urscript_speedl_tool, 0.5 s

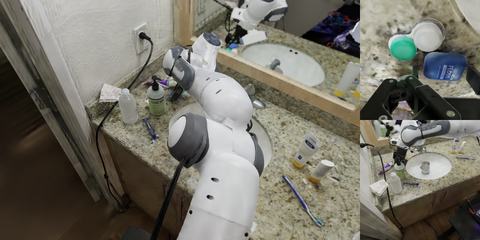R -31 798 820, -40 90 16, -29 4 -96, 69. Camera 813, 0 76 65, 100 1 0

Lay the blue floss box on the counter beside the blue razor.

speedl(in_tool([0.000, 0.001, 0.001, 0.00, 0.01, 0.00]), a=5)
rq_move(174)
